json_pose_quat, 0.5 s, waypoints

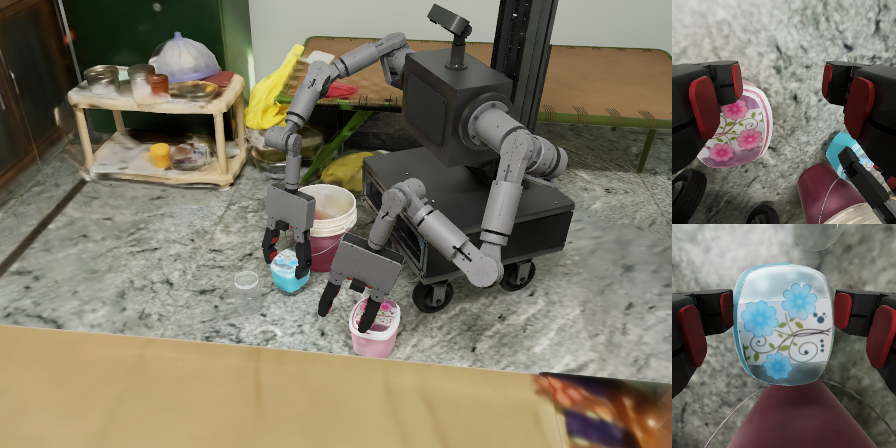R 527 -106 116, 16 11 -98, 53 -85 -2, 102. L 454 277 192, 23 -18 -96, 76 -59 29, 106. Camera 911 1474 1402, -28 -78 -56, -94 34 0
{"right": {"position": [0.527, -0.106, 0.116], "rotation": [0.034, -0.957, -0.272, -0.091], "gripper": 0.102}, "left": {"position": [0.454, 0.277, 0.192], "rotation": [0.133, 0.889, 0.434, 0.063], "gripper": 0.106}}

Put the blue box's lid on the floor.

{"right": {"position": [0.540, -0.102, 0.149], "rotation": [0.042, -0.996, 0.003, -0.079], "gripper": 0.085}}
